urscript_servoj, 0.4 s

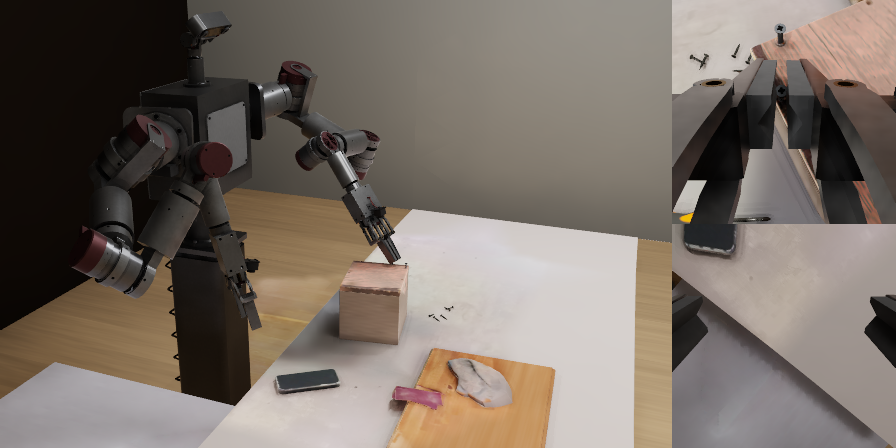R joints 136 -27 -88 -122 84 131 12, 313 -470 204, 29 -1 -96, 63 -75 20, 82. L joints 21 89 -8 -93 -30 91 -84, 465 54 169, 60 -20 -78, -33 -94 -1, 5. Camera 933 -1681 912, -32 88 -34, 94 34 0
servoj([2.3746, -0.4729, -1.5314, -2.1371, 1.4699, 2.2780, 0.2089]) # right
rq_move(1) # right
servoj([0.3622, 1.5536, -0.1426, -1.6198, -0.5150, 1.5856, -1.4631]) # left
rq_move(238) # left

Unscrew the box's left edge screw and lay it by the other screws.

servoj([0.3250, 1.7751, -0.1405, -1.3765, -0.5232, 1.7424, -1.6840]) # left
rq_move(255) # left
